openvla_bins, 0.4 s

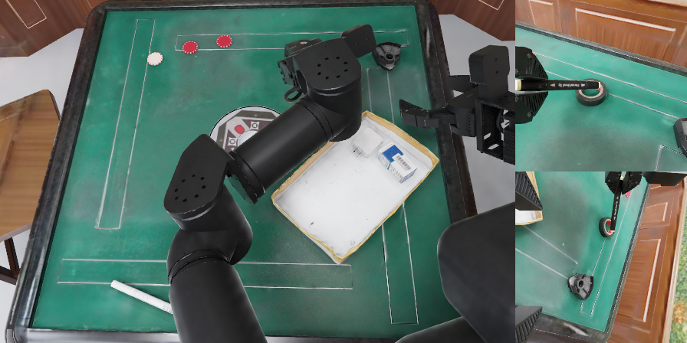R 322 -158 865, -33 -38 86, 89 -43 15, 108. L 77 -243 940, -15 -31 94, 34 87 35, 15. Camera 848, -6 -43 -90

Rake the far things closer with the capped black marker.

128 128 128 128 128 128 255 127 125 120 128 128 128 0
